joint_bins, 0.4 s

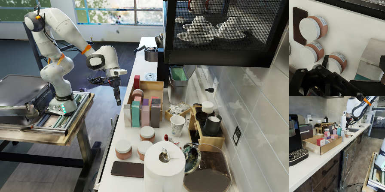R joints -15 -14 -6 -146 -39 149 -7, 471 -216 191, 22 -41 -88, -22 86 -45, 87. Camera 729 -1108 862, -10 83 -55, 99 12 0

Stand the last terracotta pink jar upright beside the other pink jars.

143 128 132 138 163 105 128 254
